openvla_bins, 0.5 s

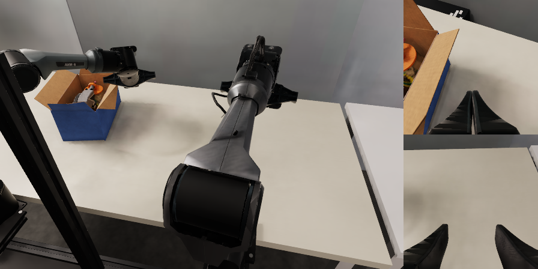R 136 -84 667, 20 12 97, 96 19 -22, 54. L -244 -176 961, -17 10 98, 97 -14 19, 0. Camera 630, 1 -77 -64

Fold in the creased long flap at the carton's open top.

128 128 128 128 128 128 138 128 128 128 128 128 128 0
